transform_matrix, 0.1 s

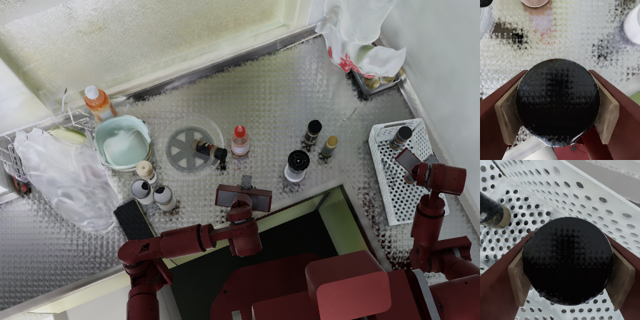R 347 -412 88, 22 -36 -91, -86 -50 0, 38. L 399 79 87, 39 -15 -91, -35 -94 0, 38. Camera 66 167 1497, 29 -6 -96, -22 -98 0
right matrix: 0.456 -0.864 0.215 0.347 -0.783 -0.504 -0.363 -0.412 0.422 -0.003 -0.906 0.088; gripper: 0.038
left matrix: 0.851 -0.348 0.393 0.399 -0.314 -0.938 -0.150 0.079 0.420 0.005 -0.907 0.087; gripper: 0.038

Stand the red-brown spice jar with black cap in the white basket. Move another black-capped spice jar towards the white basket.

right gripper: 0.057
left matrix: 0.852 -0.347 0.392 0.399 -0.313 -0.938 -0.150 0.079 0.420 0.005 -0.907 0.087; gripper: 0.057
